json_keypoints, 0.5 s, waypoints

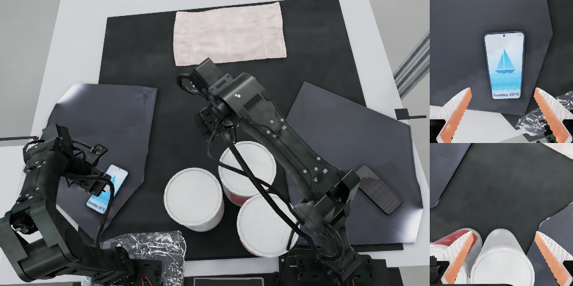R 360 -5 269, 31 14 -94, 46 -89 2, 90. L 259 397 98, 0 0 -100, -51 -86 0, 90. Camera 17 -33 957, 38 7 -92, -2 -100 -8
{"right": {"points": [323.3, -21.7, 382.4, 335.1, 43.7, 268.3, 385.8, -54.3, 270.7]}, "left": {"points": [259.4, 397.1, 218.0, 231.4, 349.6, 98.1, 287.4, 444.2, 98.0]}}

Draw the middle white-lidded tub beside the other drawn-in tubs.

{"done": true}
